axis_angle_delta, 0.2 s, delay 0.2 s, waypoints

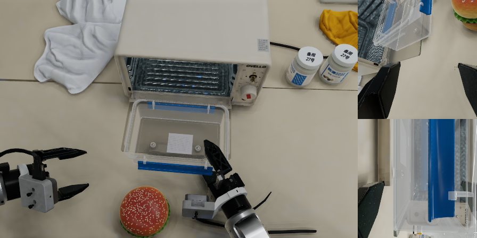R 311 -61 59, 89 45 -11, 13 -1 99, 81. L 268 173 83, 38 -81 -44, -77 -2 -64, 61. Camera 92 -13 654, 45 1 -89, 3 -100 0

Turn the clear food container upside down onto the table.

right position: 0.2 0.1 0.2; rotation: 0.76 -0.52 0.39 0.3; gripper: 8.1
left position: 0.0 0.0 0.0; rotation: 0.02 0.98 -0.21 0.6; gripper: 6.0
